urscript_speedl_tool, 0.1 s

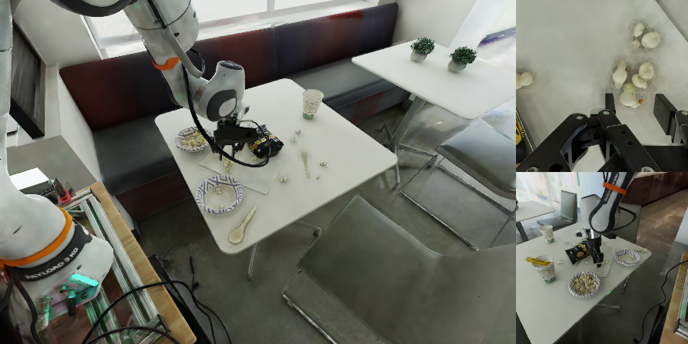R -111 627 626, -12 99 -4, -96 -12 -26, 43. Camera 646, 1 75 66, 100 -1 0

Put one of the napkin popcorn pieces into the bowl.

speedl(in_tool([0.000, 0.000, 0.000, 0.00, 0.00, 0.00]), a=5)
rq_move(131)
